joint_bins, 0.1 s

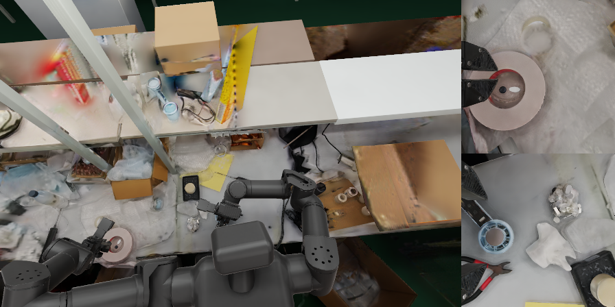R joints -61 -18 82 -106 -131 72 -73, 255 58 112, 6 17 -98, 93 -37 0, 81. L joints -10 128 -68 -122 71 14 0, 179 601 139, 21 18 -96, -46 -85 -26, 13. Camera 51 12 1289, 42 -2 -91, -9 -100 -2

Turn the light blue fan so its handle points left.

130 128 127 129 134 129 132 193 128 128 128 128 128 128 128 31
